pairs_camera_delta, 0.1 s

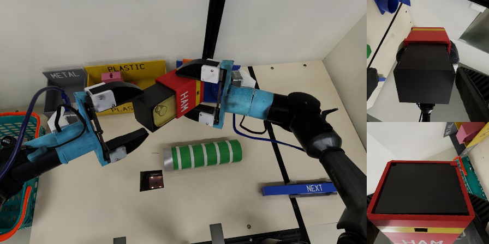R -3 -73 492, -94 -22 24, -1 75 66, 76. L -89 -15 442, 80 -39 46, 1 -75 -66, 90. Camera 706, 2 -42 -91

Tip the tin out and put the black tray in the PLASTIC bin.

R: position x=+0 y=+0 z=+0 grip=-40 | L: position x=+22 y=-19 z=+9 rotation rx=+1.0 ry=-0.6 rz=-1.4 grip=+1
